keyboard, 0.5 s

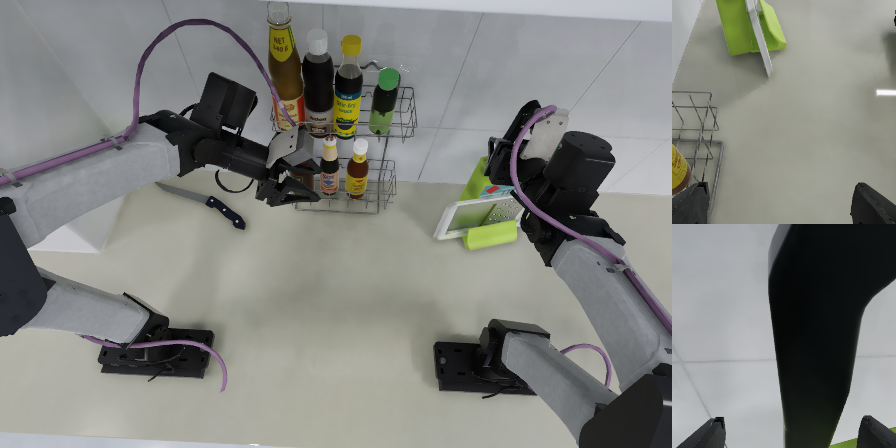R 328 460 445, 1 30 95, 100 6 -2, 51. L -27 480 364, 87 49 -3, -3 -1 -100, 55. Camera 716, 2 86 51, 100 -3 0

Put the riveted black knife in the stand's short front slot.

R> a11 r13 s39 i1 q3 l1 L> a40 f35 w5 i5 e3 j11 z6
